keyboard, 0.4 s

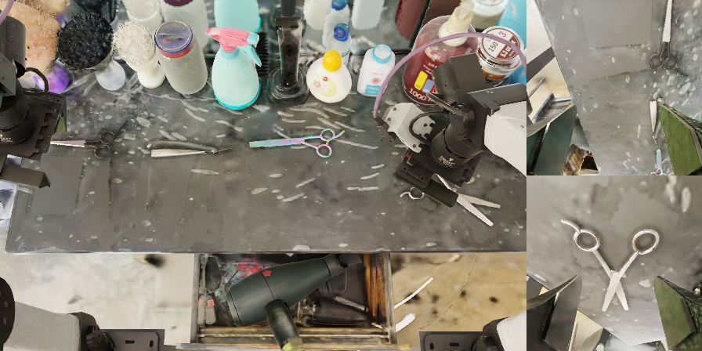R 268 809 275, -12 99 6, 51 1 86, 76. L -356 689 282, -30 95 2, 14 2 99, 86. Camera 848, -4 94 33, 100 4 0

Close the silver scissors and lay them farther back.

R> d1 f10 s5 e1 x6
